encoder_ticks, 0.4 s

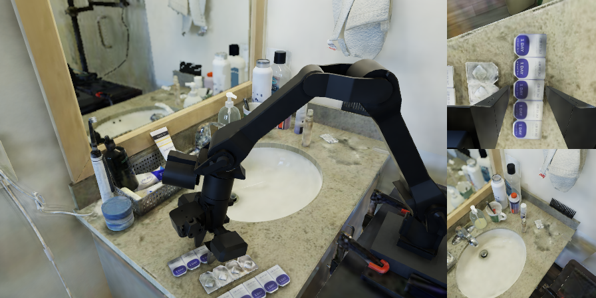R joints 34 124 81 -36 -8 -35, 345 262 19, 7 22 -97, 94 -34 -1, 50. Camera 37 577 524, 54 -67 -51, -78 -62 -1
2435,3464,2972,1640,1957,1646,50

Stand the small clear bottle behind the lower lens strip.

2436,3410,3019,1543,1959,1647,55
